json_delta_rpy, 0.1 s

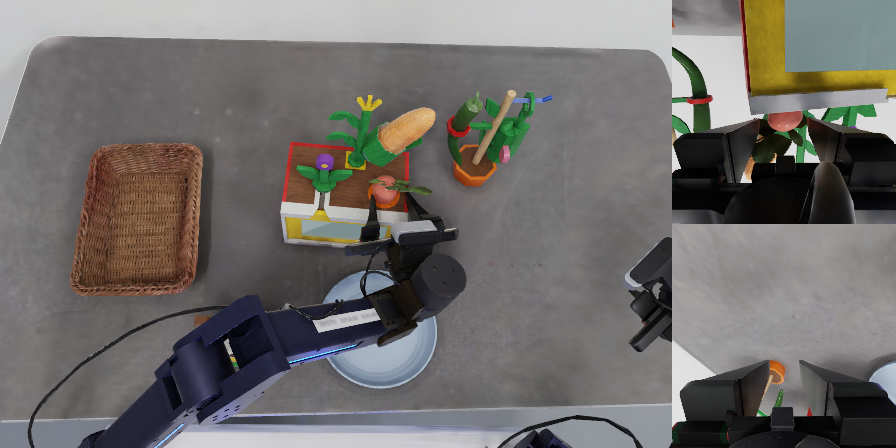R 225 -420 237, 47 0 -88, -64 69 -34, 29. L 390 -103 150, 98 18 -11, -18 98 1, 49. Camera 11 10 865, 43 -3 -90, 0 -100 4

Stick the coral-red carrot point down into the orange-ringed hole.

{"right": {"grip": 0.59}, "left": {"position": {"x": -11.9, "y": -1.1, "z": 6.0}, "rotation": {"roll": 0.0, "pitch": 0.2, "yaw": -0.4}, "grip": 0.58}}
